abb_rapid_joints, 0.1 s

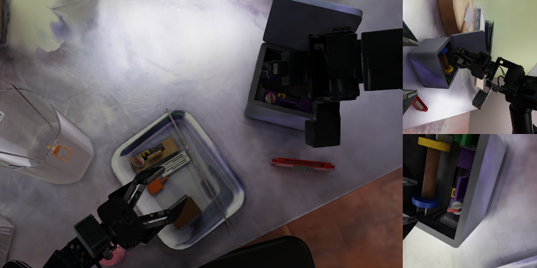R joints -43 -56 62 -104 53 -29 57, 453 -200 136, 35 15 -92, 14 97 21, 40. L joints 15 58 -34 -124 29 -7 -17, 290 55 193, 40 -90 -18, -91 -41 0, 53. Camera 206 25 1006, 19 -5 -98, -26 -97 0
T_ROB_R: MoveAbsJ [-43.4,-55.9,61.9,-104.4,53.2,-29.5,56.8], vmax, fine, tool0;
T_ROB_R: g_MoveTo 39.7;
T_ROB_L: MoveAbsJ [15.1,57.8,-34.4,-123.5,29.1,-7.0,-17.1], vmax, fine, tool0;
T_ROB_L: g_MoveTo 53.3;

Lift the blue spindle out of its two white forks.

T_ROB_R: MoveAbsJ [-51.5,-54.3,66.0,-101.7,66.6,-48.9,47.5], vmax, fine, tool0;
T_ROB_R: g_MoveTo 42.1;
T_ROB_L: g_MoveTo 54.0;
